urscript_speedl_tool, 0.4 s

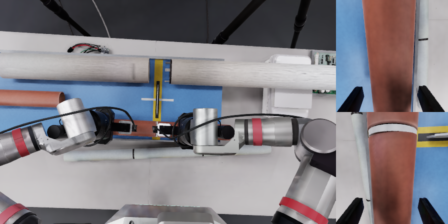R 78 914 -81, -16 98 -8, 5 8 99, 77. L -188 916 -65, 15 98 -10, -6 -9 -99, 77. Camera 1095, 2 100 -2, 100 -2 0

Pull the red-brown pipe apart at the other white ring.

speedl(in_tool([-0.001, 0.000, 0.011, 0.00, 0.00, 0.00]), a=5) # right
rq_move(24) # right
speedl(in_tool([-0.002, -0.001, 0.012, 0.00, 0.00, 0.00]), a=5) # left
rq_move(23) # left
